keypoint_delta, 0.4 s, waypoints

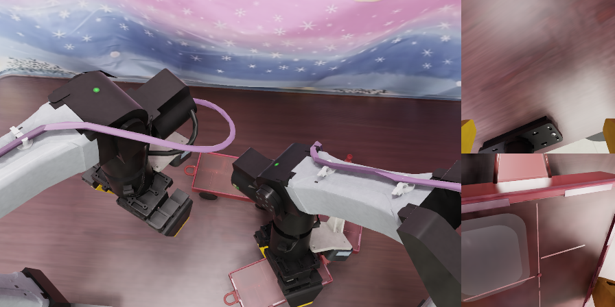R 85 790 172, -2 92 -38, 35 -35 -87, 69. L -127 672 254, 1 100 -4, 83 -3 -55, 93. Camera 827, 0 90 45, 100 0 0

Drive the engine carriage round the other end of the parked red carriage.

R501498499495499499494505506 L499500499503499495495500500
